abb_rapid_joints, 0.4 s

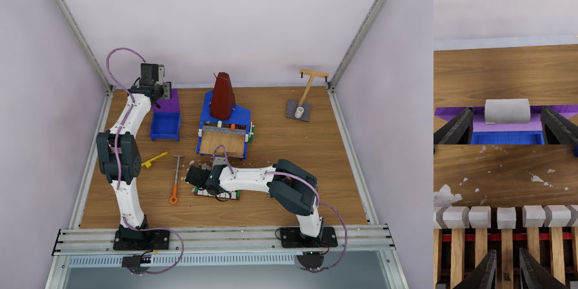R joints 67 114 74 -42 30 73, 229 19 39, 51 -8 -85, -14 -99 1, 19. L joints -6 119 105 -30 -3 -3, 571 254 187, 72 -2 -69, -3 -100 0, 55. Camera -146 26 968, 50 0 -87, -1 -100 -1
T_ROB_R: MoveAbsJ [67.2,114.1,74.4,-41.6,30.3,72.6], vmax, fine, tool0;
T_ROB_R: g_MoveTo 18.6;
T_ROB_L: MoveAbsJ [-6.0,118.6,104.9,-30.1,-3.4,-2.8], vmax, fine, tool0;
T_ROB_L: g_MoveTo 55.0;

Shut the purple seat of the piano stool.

T_ROB_R: MoveAbsJ [67.2,110.9,78.5,-47.8,30.3,72.5], vmax, fine, tool0;
T_ROB_R: g_MoveTo 17.5;
T_ROB_L: MoveAbsJ [-5.8,119.3,106.3,-29.1,-3.0,-2.9], vmax, fine, tool0;
T_ROB_L: g_MoveTo 55.5;
